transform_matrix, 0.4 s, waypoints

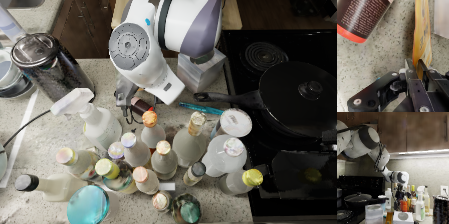R 583 -73 71, -39 13 -91, -92 -6 38, 11. Camera 936 -54 592, -45 0 -90, 0 100 0
matrix: 0.011 -0.921 -0.389 0.583 -0.990 -0.065 0.125 -0.073 -0.140 0.384 -0.913 0.071; gripper: 0.011

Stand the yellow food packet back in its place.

matrix: -0.019 -0.954 -0.300 0.577 -0.973 -0.051 0.225 -0.068 -0.230 0.296 -0.927 0.100; gripper: 0.000
